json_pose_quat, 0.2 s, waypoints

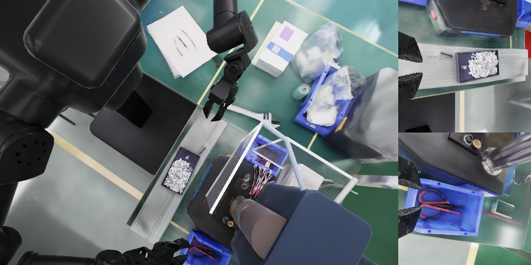R 469 -362 138, 52 18 -84, 30 -95 -1, 29. L 270 105 188, 0 -57 -82, -100 0 0, 17. Camera 343 -85 1038, -9 14 -99, 84 55 0
{"right": {"position": [0.469, -0.362, 0.138], "rotation": [0.050, -0.947, -0.145, -0.282], "gripper": 0.029}, "left": {"position": [0.270, 0.105, 0.188], "rotation": [0.212, 0.676, -0.673, 0.214], "gripper": 0.017}}

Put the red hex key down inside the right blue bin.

{"right": {"position": [0.415, -0.374, 0.148], "rotation": [0.056, -0.942, -0.191, -0.272], "gripper": 0.045}, "left": {"rotation": [0.212, 0.676, -0.672, 0.213], "gripper": 0.018}}
